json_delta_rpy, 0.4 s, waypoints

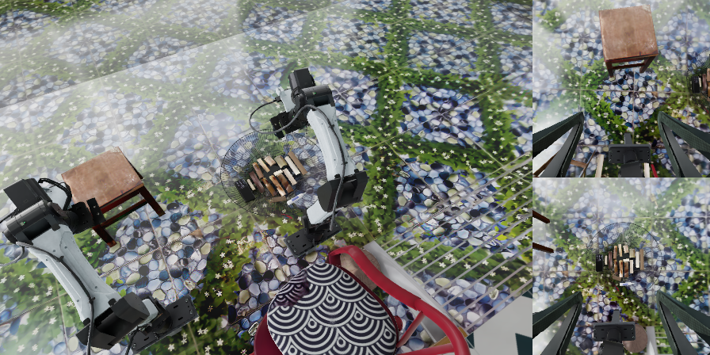R 277 -336 462, 45 0 -89, -2 -100 -1, 98. L 270 332 469, 46 1 -89, 0 -100 -1, 98. Camera -253 63 1205, 45 -27 -85, -51 -86 0

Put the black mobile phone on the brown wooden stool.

{"left": {"position": {"x": 9.1, "y": -32.0, "z": -23.9}, "rotation": {"roll": 1.1, "pitch": -0.7, "yaw": 0.3}, "grip": 0.94}}
